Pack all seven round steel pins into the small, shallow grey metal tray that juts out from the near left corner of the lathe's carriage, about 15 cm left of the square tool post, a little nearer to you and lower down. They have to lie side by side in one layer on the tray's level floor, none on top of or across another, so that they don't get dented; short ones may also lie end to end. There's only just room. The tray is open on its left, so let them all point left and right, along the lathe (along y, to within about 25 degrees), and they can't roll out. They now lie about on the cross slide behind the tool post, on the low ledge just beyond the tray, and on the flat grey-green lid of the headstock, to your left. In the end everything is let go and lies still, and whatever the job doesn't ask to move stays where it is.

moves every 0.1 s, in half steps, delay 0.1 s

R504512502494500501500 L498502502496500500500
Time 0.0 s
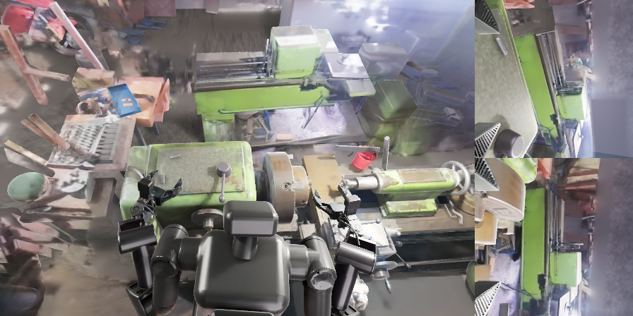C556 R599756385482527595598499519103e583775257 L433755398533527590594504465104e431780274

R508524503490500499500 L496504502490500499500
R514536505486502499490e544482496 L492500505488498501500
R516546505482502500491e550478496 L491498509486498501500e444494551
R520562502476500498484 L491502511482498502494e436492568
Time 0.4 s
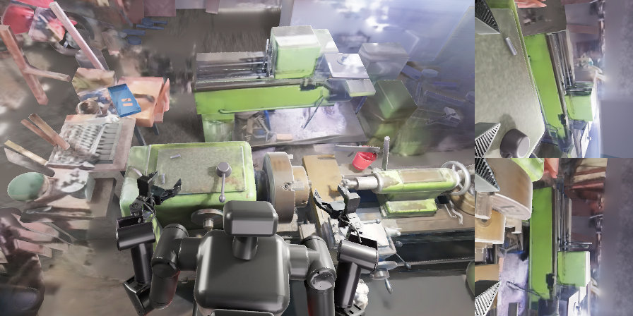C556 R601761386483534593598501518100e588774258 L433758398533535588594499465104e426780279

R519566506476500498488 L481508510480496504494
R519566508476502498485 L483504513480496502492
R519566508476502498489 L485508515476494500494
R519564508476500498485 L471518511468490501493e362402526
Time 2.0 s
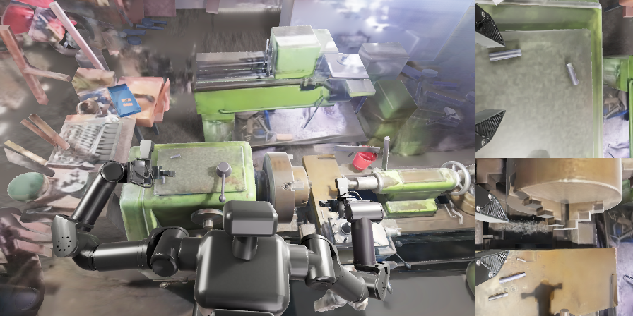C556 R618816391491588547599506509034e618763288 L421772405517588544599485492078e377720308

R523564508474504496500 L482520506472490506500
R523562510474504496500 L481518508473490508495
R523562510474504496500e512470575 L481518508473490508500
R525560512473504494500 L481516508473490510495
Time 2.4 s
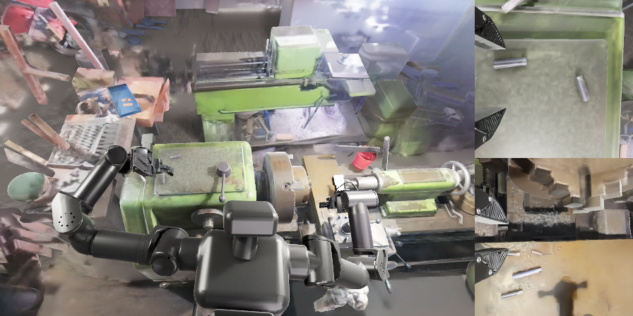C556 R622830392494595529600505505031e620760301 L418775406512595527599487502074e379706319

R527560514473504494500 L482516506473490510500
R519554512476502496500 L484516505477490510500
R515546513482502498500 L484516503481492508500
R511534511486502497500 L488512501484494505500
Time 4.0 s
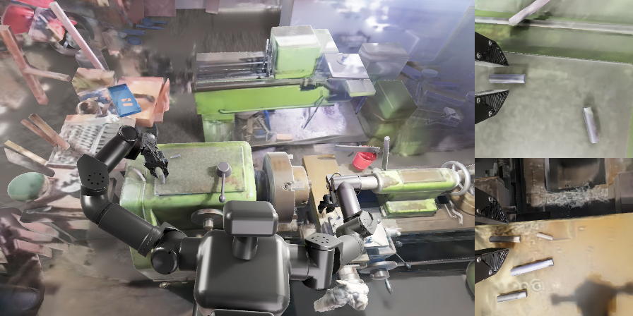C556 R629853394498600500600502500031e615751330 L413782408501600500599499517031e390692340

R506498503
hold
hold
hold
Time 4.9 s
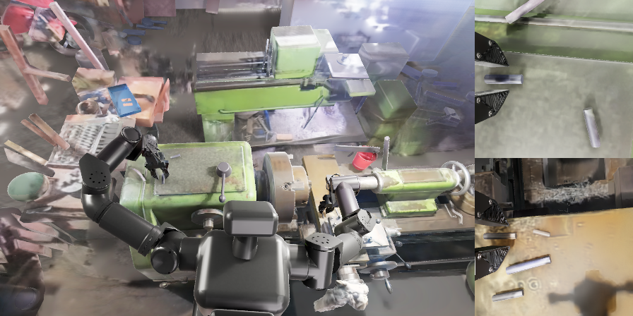C556 R630856395500600500600500500025e613751332 L413785408500600500599500516030e391692341

R498514500500500500495 L502518496498500500494
R500512500 L502516498
R498512498 L502516500
R500510500 L500514500
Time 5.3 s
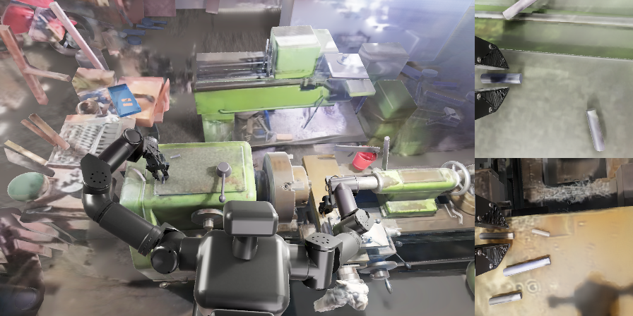C556 R630859395500600500600500500019e612752333 L414788408501600499599500516023e391693341

R498510500 L500510498
R498508500 L500508498
R498504500500500500481 L502506500500500500476
R500502500500500500481e504490504 L502506500500500500476
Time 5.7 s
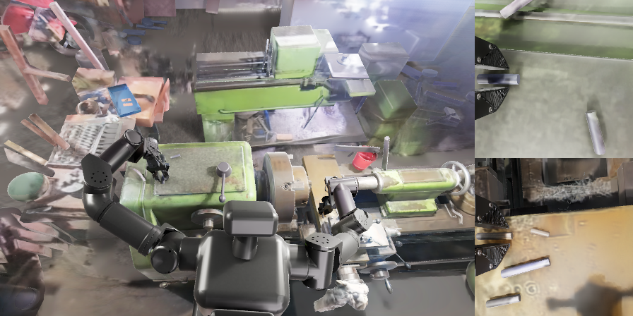C556 R630860395500600500600500500016e611752333 L413790408500600500599500516020e391693341

R500500500500500500488e504490504 L502504498500500500484
R508500497500498498492 L502504498500502500487
R506500497500500498492 L500504498500502500487
R504500500500500500492 L500504496500500500487
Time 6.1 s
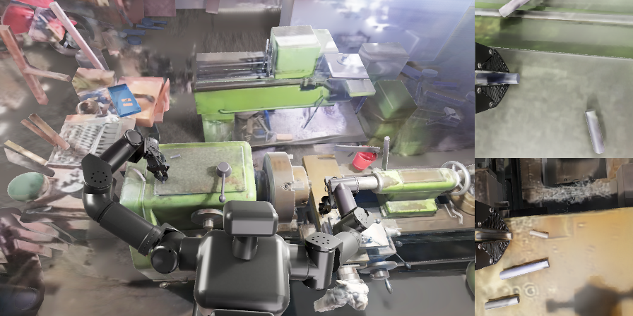C556 R630860395500600501600500500009e612751334 L414790408500600500599500516013e391694341

L500504496
L500502496
L500502496
L500504496
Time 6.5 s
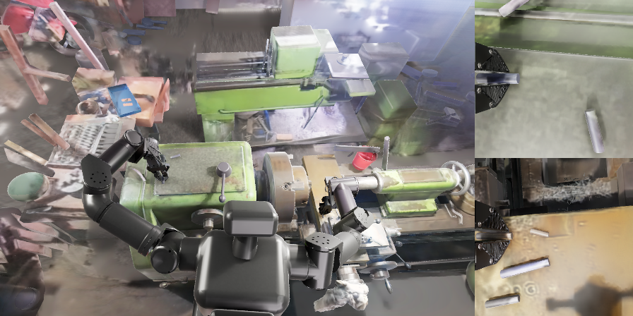C556 R630860395499600500600501500009e612751333 L414790408500600500599499516013e391694341

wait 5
R498480498 L502482498
R498462498 L504460498498504500490
R488442495504490502492 L525448506502516500490
R477432490508482503492 L543450514504524500490
R470434482510476503492 L555460511502528500490
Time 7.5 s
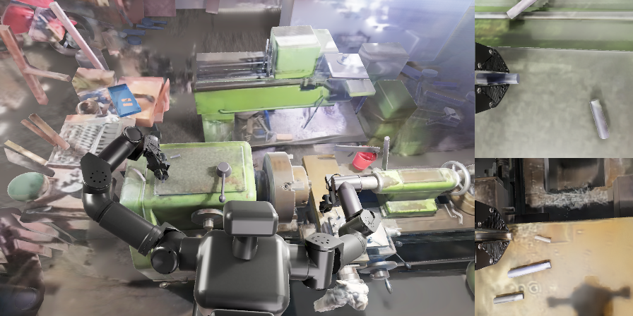C556 R627852395498600502600502504009e617748329 L417784407501600499600499509013e392691342

R466440477512474503492 L555470507502528502490
R472456476508478501492 L545478504502522500490
R472460472510476499492 L550482502500524500490
R459456471512472501492e541452444 L558480503502528500490e532472523
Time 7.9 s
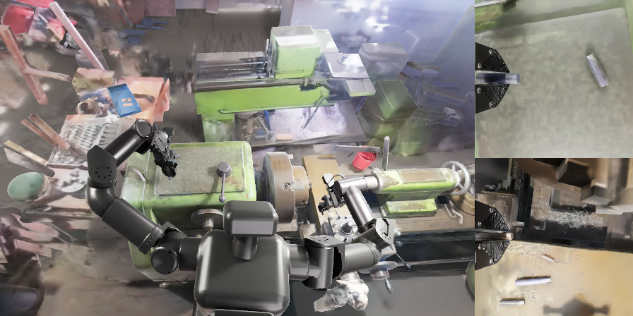C556 R621840391495599509598503520009e627743317 L427779408500600499600499492013e396687345

R474468476508480499492e533456463 L548484502502522500490e528474518
R479476470508476495492 L546482500502524502490
R461472467514468497492 L558482501500528502490
R456478454514464495492 L578480499500534500490
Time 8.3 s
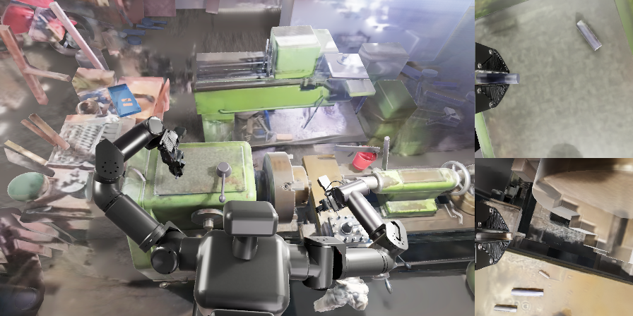C556 R614833387493598517593500537009e633735308 L437776407500600499597500474013e401684349

R461490445509464491492 L574482498502534502490
R467502441507464491492 L576484496502532500490
R469510440507466491492 L576484496500532500490
R476524436505464490492 L576486496500534500490e552478526
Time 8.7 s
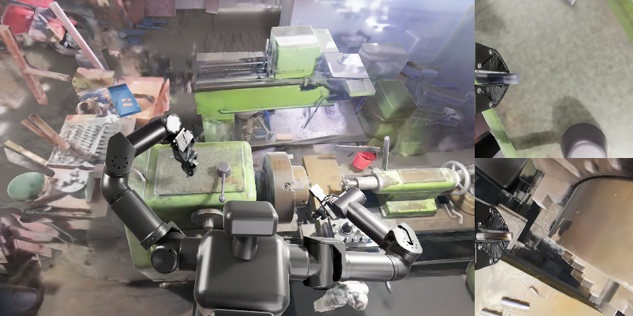C556 R607831378493597524580491559009e637726300 L451773406500600500588500453013e409681354

R480530435505464488492 L578486495500534500490e556476523
R486538431501466488492 L576484496502534502490
R490544433501466488492 L576486498502532502490
R497548436501466490492 L578492493500532502490
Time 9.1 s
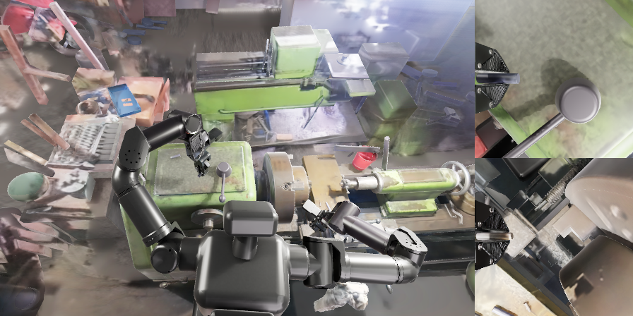C556 R604837368496596528561481577009e639721295 L466771405499600500575501434013e419678359

R498550434499468490492 L578492495500534500490
R507550435497470490492 L580494495500534498490e560486517
R505550437497470490492 L580498495500534498490e563480513
R515550443497470490492 L574496500502536502490
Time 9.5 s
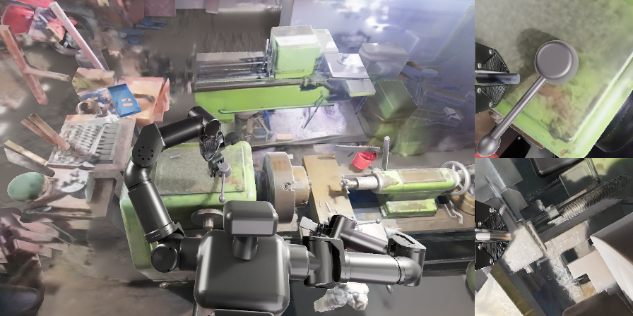C556 R605846357497596528540475588009e639720293 L481770404500600499558500418013e429678364

R513552443497472490492 L578498501500536502490
R517552446499472490492 L580508499498536500490
R513554445497472492492 L580516499498538498490e561492507
R518550450497474492492 L568524502498536498490e552488502
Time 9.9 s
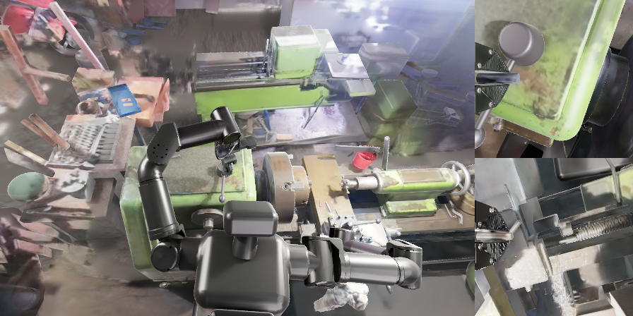C556 R608855348498596528518473595009e638722291 L495771405499600500535500406013e440679367

R515544459497478494492 L543522512502532502490
R511534469498484496492 L535520511500524500490
R510526475500488496492 L523524506500516500490
R506522481500490498492 L517524507500512500490
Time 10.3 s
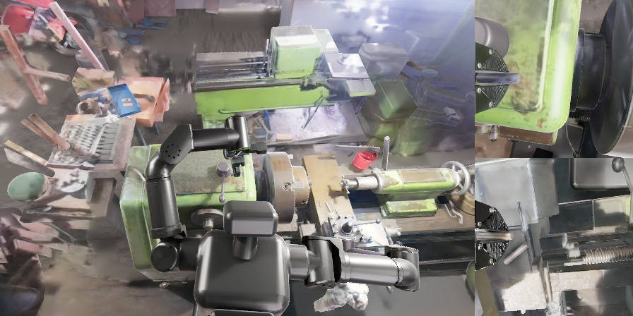C556 R611863341498596527502473596009e638725290 L504775407500600500516500401013e448679367

R505520486500492498492 L513520507498510500490
R505516490500494498492 L510516505500508500490
R501510492 L506510505
R499510494500496500492 L504510504500504498490
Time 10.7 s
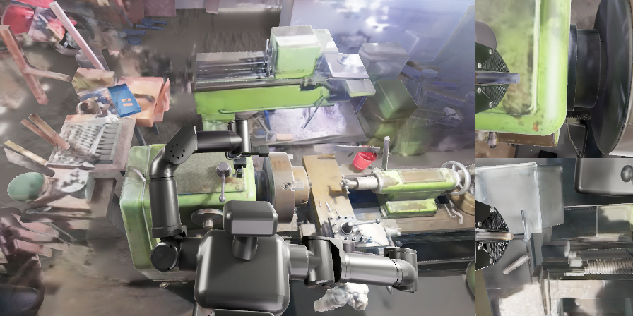C556 R613866338498596527497473596009e638727290 L506779408500600499509500400013e449680368

R500510496 L504510504
R500512496 L502512502
R500510496500498500492 L502510504e497520508
R498510496 L503510506500502500490e495522508
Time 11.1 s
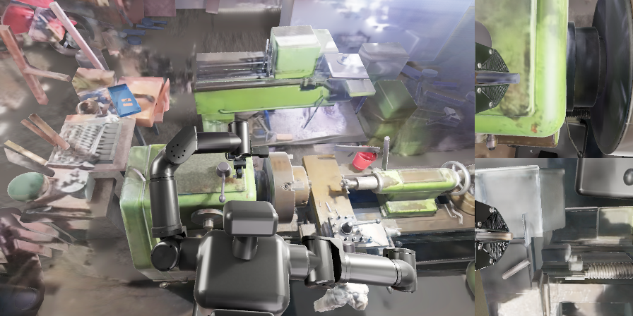C556 R613868337498596527495473596009e637728290 L506782408500600499508499400013e449682369

R498506498 L506506499
R496502500
L502496502
L502496502
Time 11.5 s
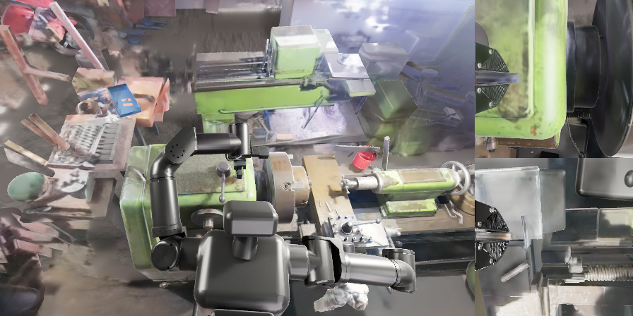C556 R613869337498596527494473596009e637729290 L507783408500600499507499400013e449685370

L502496502
L502496502
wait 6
R502514498 L498510500502500498490
R500526496500498498492 L498520500
R499524494 L498522496498500496490
R501520494 L499520494
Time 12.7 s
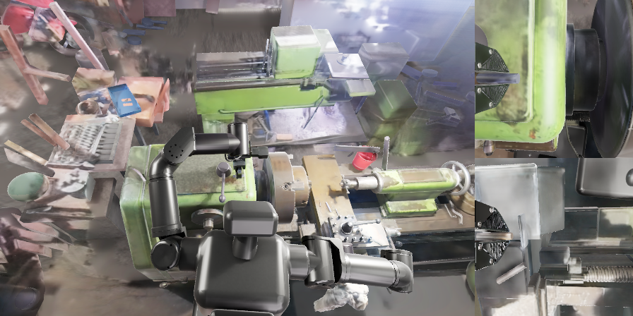C556 R613872337498596527493473596009e636732289 L507784409501600500507500400013e448685370

R506518496 L496518496
R502518496 L498518496
R500516498 L500516498
R502508498 L500512498e494518504
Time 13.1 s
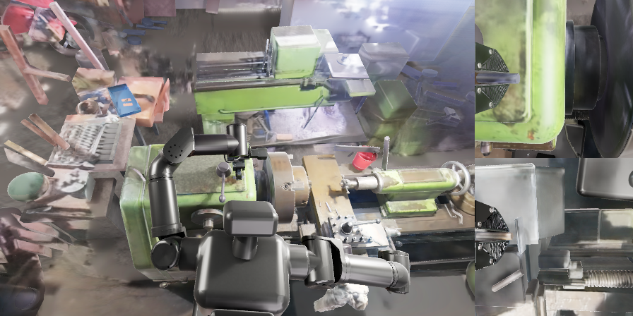C556 R613875337498596527493473596009e635735289 L507787409502600499507499400013e447687371

R502508500 L498512498e495518506
R502510500 L501514494
R500510500 L500514496
R500506500 L500510498
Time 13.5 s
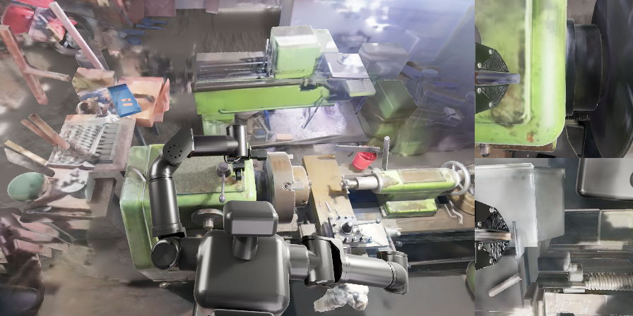C556 R613877336498596527493473596009e635736289 L507788409502600499507499400013e446689372

R502502502500500500514 L500508498500500500514
R502500502500500500505 L500504498500500500509
L500504498500500500507
hold
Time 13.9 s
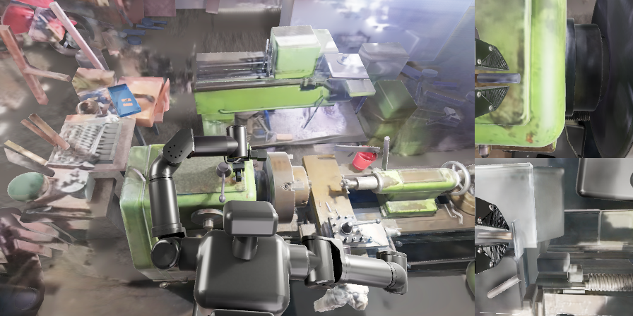C556 R613878336498596527493473596015e635737289 L507789409502600500507499400021e446690372

hold
hold
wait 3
R500492500 L500480500
R500486500 L500458500
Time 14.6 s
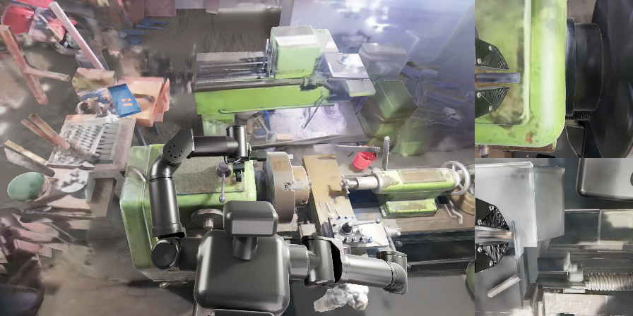C556 R613877337498596527493473596014e635737289 L506789408502600499507499400021e446689372

R502480500 L502434502502500500505
R502478500 L502424502504500502505
R502484500 L502442504
R500482500 L487448509502498500505
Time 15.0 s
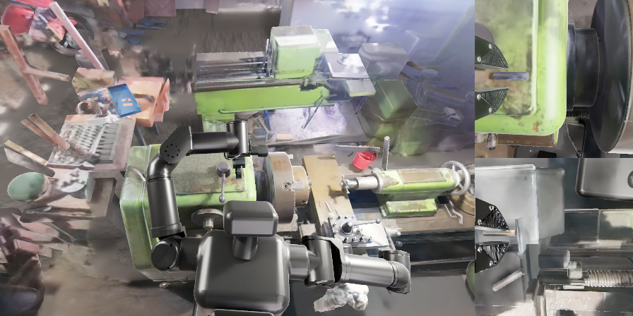C556 R613874337498596527493473596014e636734289 L506778408502600500507500400025e446683369

R500478500 L467446513502496502500
R500480500 L463446519504494502500
R498478500500494496500 L456464522502494502500
R496474502497490494500 L442478527502492502500
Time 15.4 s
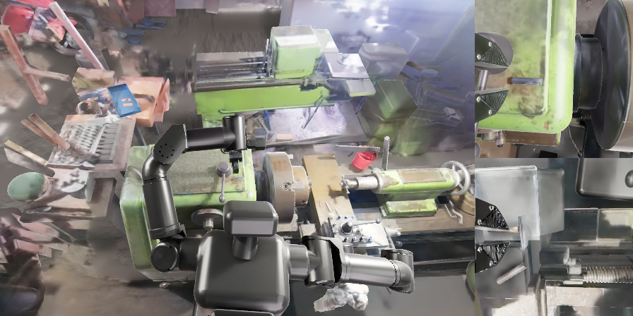C556 R613870337498596527492473596014e637730290 L501769410501600500510500400029e442678367

R494478504497488494500 L432488530502490502500
R495482510497488492500 L434494530500492500500
R493488511497488490505 L434500528500492500500
R491492513497486492505 L432504528500492500500
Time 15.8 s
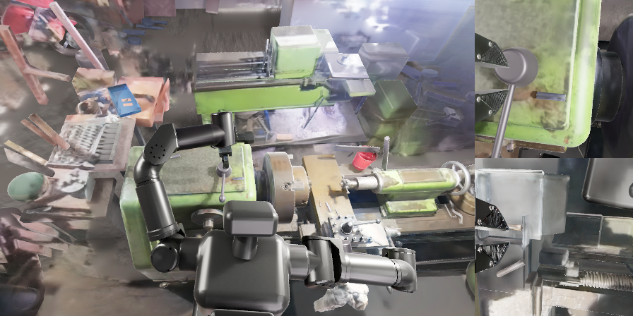C556 R612866338501597524483476596014e637728290 L489767416500600501515501401029e435677365

R489496511495486492505 L434506528500492500500
R489496513495486492500 L434508528500492500500
R489496517496486494500 L434508528500492500500
R492498519496486494500 L432508530500490500500
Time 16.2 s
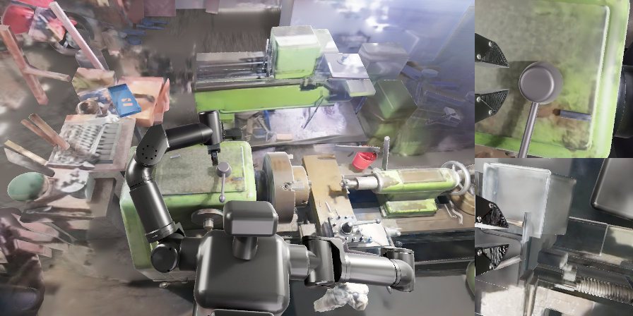C556 R611865340505598521471481594019e637730290 L476769421500600501520501402029e429678363

R496498520495486492500 L434510530500490500500
R496496520495486492500 L434512530500492500500
R494494521496486494500 L434512526500492500500
R494492521494486495500 L432514526498492500500
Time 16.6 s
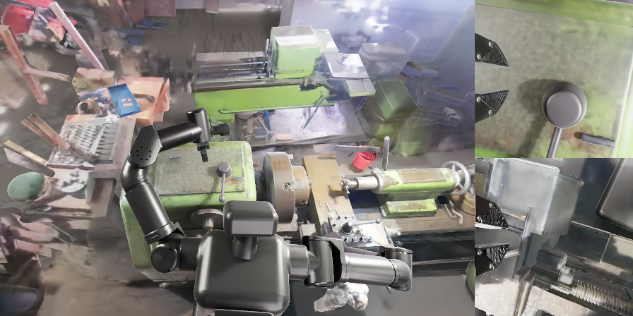C556 R610865343508598518461487591019e636732292 L463771427500600501525501403029e423680362

R496492522494488495506 L434514526498492500500
R496490524496488494506 L432516526500492500500
R496490522496486494506 L432516526500492500500
R496490520496488496500 L432516526498492500500
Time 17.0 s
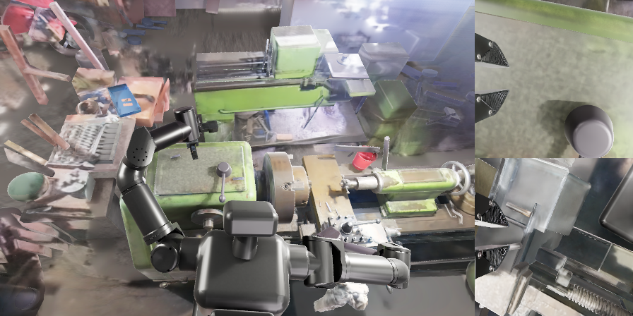C556 R609863346511599513451494587024e636733293 L450774432500600500530500404029e419683361

R496490520498490496500 L434516526498492500500
R496492518498490496500 L432516524500492500500
R495496514496490496500 L438514521500492500500
R497498514498492496500 L447512519498492500500
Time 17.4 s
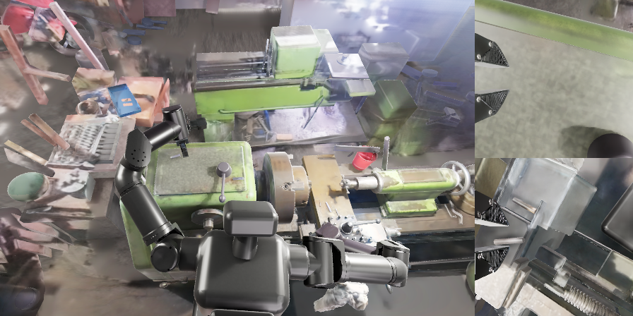C556 R609862348513599511445498583026e636734295 L438777437500600500534500406029e416686361

R497498512 L459512514
R497502508500496500500 L467512511
R501504506 L473510508500496500500
R501504506498498498500 L477508508
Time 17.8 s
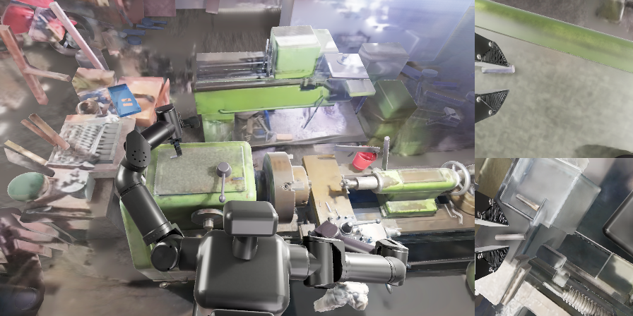C556 R608862350513599510441499581026e635736296 L430779440500600499537499407029e415688362

R498504504 L480506506
R496502504 L484504503
R500502502 L488506503
R500504502 L490508503
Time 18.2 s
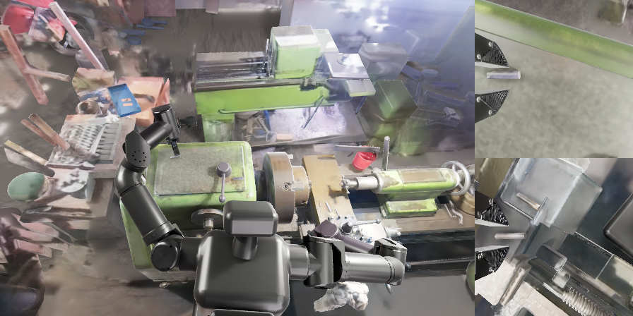C556 R608863350514599510441501581026e635737296 L427780441501600500538500407029e415690362

R500504502500498500500 L490510503
R498504502 L488510503500498502500
R498504504 L490508501
R498502502 L494504501
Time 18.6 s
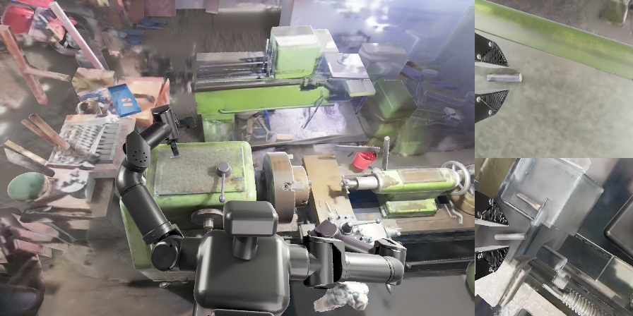C556 R609864351514599509440501580026e634737296 L426782441500600500538500408029e415691363

hold
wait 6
R500512500 L498512498
R502522500 L496520498500502500500
R500522498 L496520496
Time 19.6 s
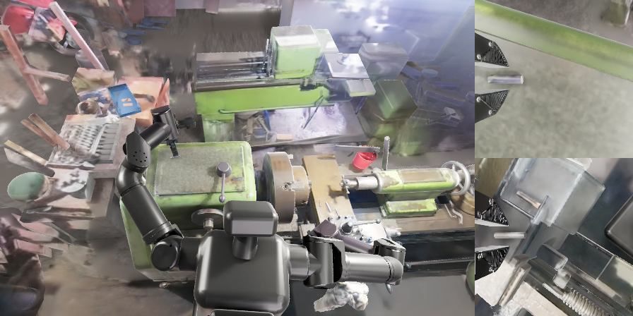C556 R609865351514599510440501580026e634738297 L425783442500600500539500408029e415692363

R502518498500498500492 L498518498498502500493
R502516500500498500492 L500516500498502500493
R502516500500500500494 L502516498500500500495
R500514500 L504514498
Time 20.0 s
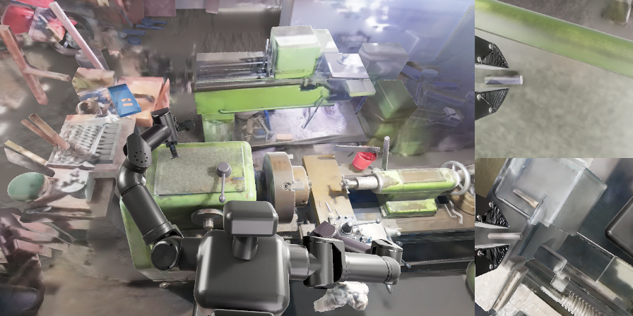C556 R609868351514598510440500580020e633740297 L424787441499600500538500407024e415693363

R500512500 L506512497
R502512500 L504512498
R500510500 L504508500
R500508500 L504506500
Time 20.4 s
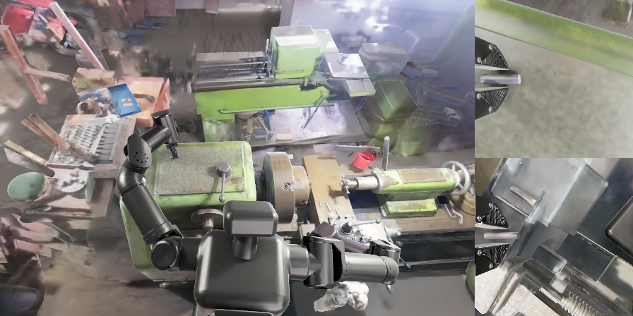C556 R609871351514598510440500580019e632742298 L424789441499600500538500408023e415694363

R500506500500500500482 L504502502500502498477
R500504500500500500482 L504502500500502498477
R500502500500500500489 L504502498500500498485
R498502500500500500493 L504502498498500500488
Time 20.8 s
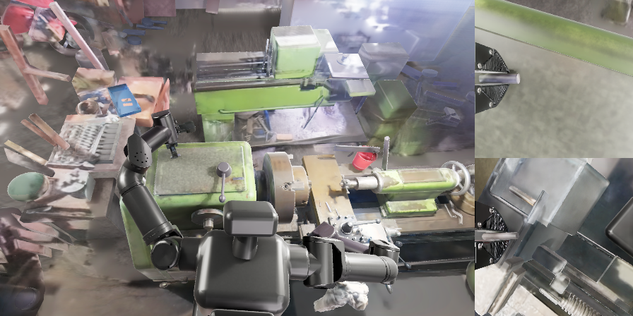C556 R610871351514598510440500580008e632742298 L424790442500600500538500407013e415695364

R498502500498500500493 L504502498498500500488
R500502500498500500493 L504502498500500500487
R500500500
hold
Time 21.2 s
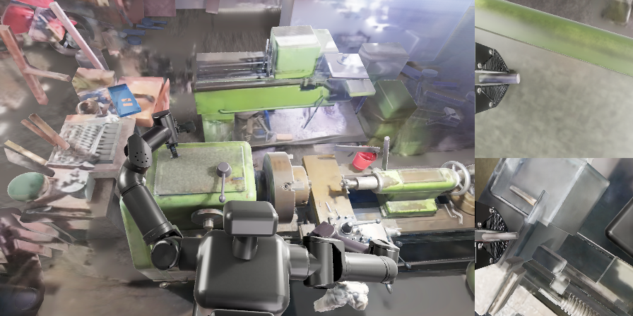C556 R610871351514599510439501580008e632743298 L424790442499600500538500407013e415695364

hold
hold
R498494498 L504480498
R498488498 L506460496
R498480498 L521444492502502500490
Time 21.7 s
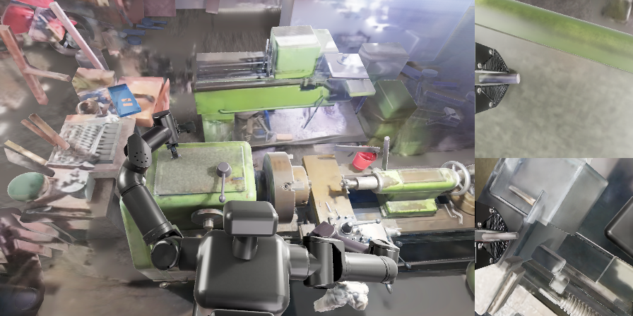C556 R609871351514599510439501580008e632742298 L425788440500600499538499407013e414694363

R502476498 L537440487502504500490
R502484500 L529458491
R504484496502504500493 L535464489
R503478492502508500493 L548466478502504500490
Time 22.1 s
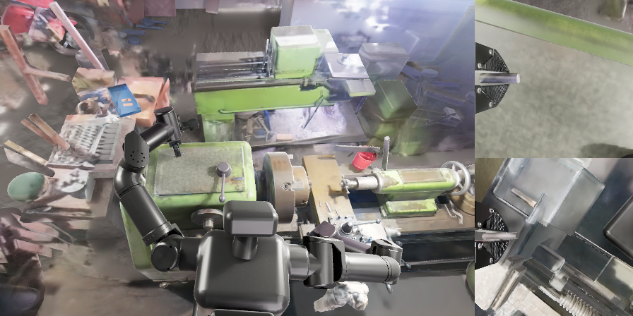C556 R609868351514599510440500580008e633740297 L430781437500600498537498407013e414688361

R505478490502510500493 L560460477504508500490
R505484488502510500493 L560462479504506502490
R507490483504510500493 L562466477504506502490
R507492483504512500493 L564468474502506500490
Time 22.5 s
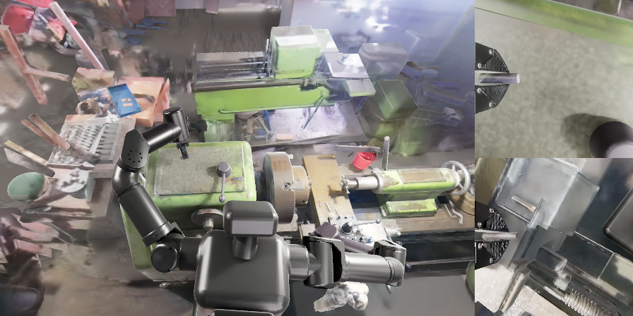C556 R609864349514598510446499584008e635737296 L441775431500600498534498406013e415683360

R508496481502514500493 L562470475502506500490
R506498481502514502493 L562474477504506502490
R508500479504514502493 L564476474504506502490
R510500479504514500493 L564476474502508500490
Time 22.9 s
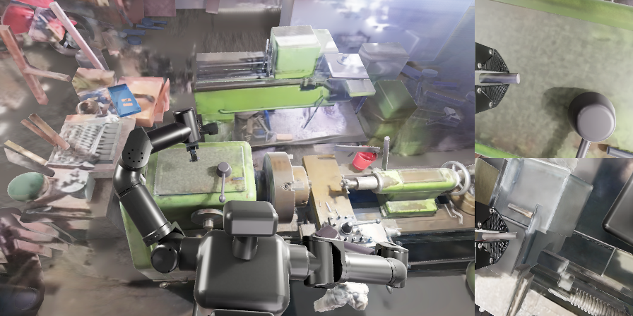C556 R610864345514598511455496589008e635735294 L454772424499600498531498405013e418680359

R510504477502516500493 L564478474502508500490
R508506479502516502493 L564482476504506502490
R508506479504514502493 L566484474504508502490
R510506479504514500493 L566488472502508500490
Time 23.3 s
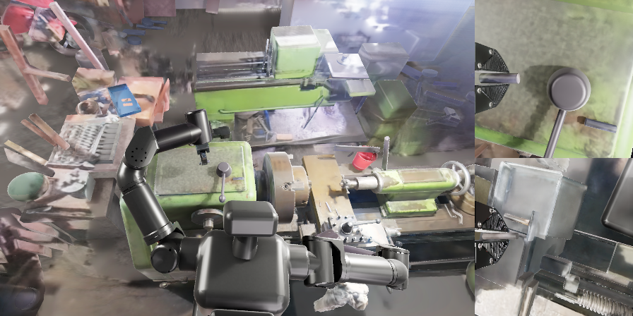C556 R612865342514598512465493593008e636735292 L467769418499600499527499404013e422677360

R510506477502516500493 L566492472502508500490
R508504479502514500493 L566494474502508500490
R506500481504514502493 L568498472500508500490
R507498483504514502493 L566500472500508502490
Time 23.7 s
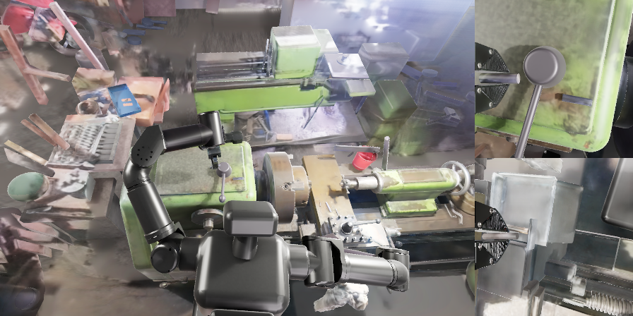C556 R613866338515598513476491597008e636734291 L480768412499600499522499403013e428676362

R509498485502512500493 L566504474502510502490
R507496487502512500493 L566508474502510500490
R507496489504512500493 L564514474502510500490
R505498490504510500493 L562520477502510500490e547492506
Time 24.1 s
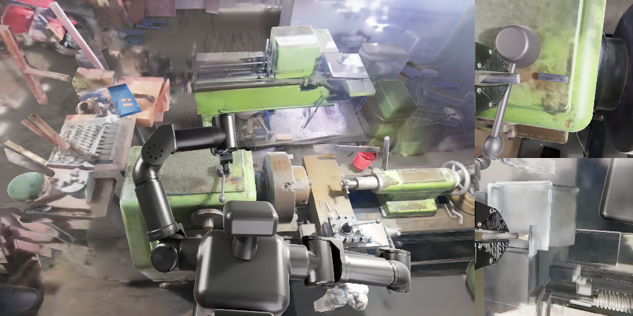C556 R614866335516598513485489598008e636734290 L492769405499600499516499401013e436677365

R505502490502508500493 L556526479502510500490e545492504
R505502492502506500493 L539524489504508502490
R504502496502506500493 L532518493
R504502498 L524520494500504498490
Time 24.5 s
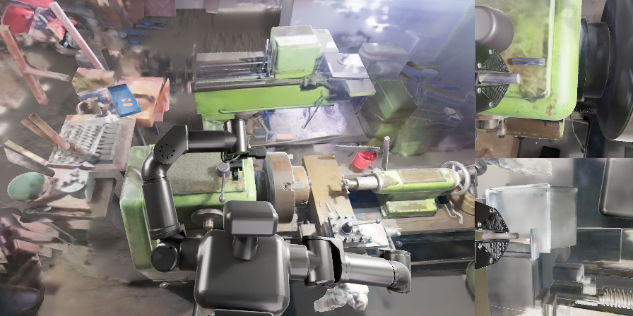C556 R615867333516598514491487599008e636733290 L502775401499600499511499401013e444677367

R502504500 L518520498
R502504500500502500493 L514518499502504500490
R500504498 L512514499
L510508501
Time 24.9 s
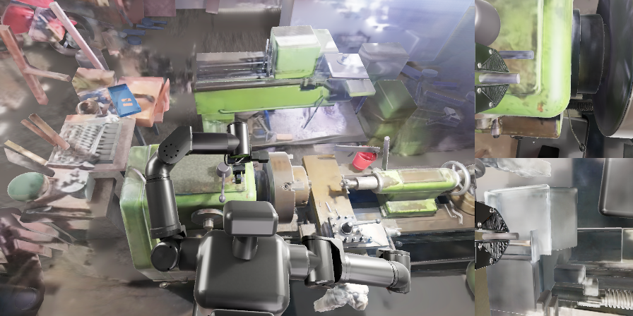C556 R615868332516598514493487599008e636734290 L505779399499600499508499400013e446680368

R502502502 L506508501
R502504502 L506508503
L504508504502502500490
R500502502 L504508504
